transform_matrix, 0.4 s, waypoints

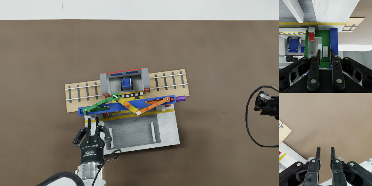R 494 -384 259, 0 0 -100, -59 -81 0, 20. L 458 178 142, 86 11 -50, -13 99 0, 26. Camera 454 15 873, 15 -1 -99, 0 -100 1
right matrix: 0.808 -0.590 0.003 0.494 -0.590 -0.808 -0.001 -0.384 0.003 -0.001 -1.000 0.259; gripper: 0.020
left matrix: -0.500 -0.135 0.856 0.458 -0.071 0.991 0.115 0.178 -0.863 -0.003 -0.505 0.142; gripper: 0.026

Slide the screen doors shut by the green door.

right matrix: 0.808 -0.590 0.004 0.494 -0.590 -0.808 -0.002 -0.384 0.004 -0.001 -1.000 0.259; gripper: 0.019
left matrix: -0.498 -0.134 0.857 0.465 -0.064 0.991 0.118 0.173 -0.865 0.004 -0.502 0.137; gripper: 0.025
